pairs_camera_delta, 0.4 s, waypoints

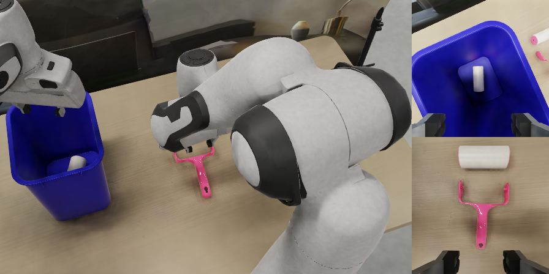R -16 20 1135, 1 63 77, 95 -25 20, 41. L -348 -58 988, 0 57 82, 99 9 -7, 61. Camera 1098, 0 -57 -82

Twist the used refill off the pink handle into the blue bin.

R: position x=+4 y=+4 z=-8 rotation rx=-0.1 ry=+1.2 rz=+0.2 grip=+1 | L: rotation rx=+0.1 ry=+0.1 rz=+0.1 grip=+1
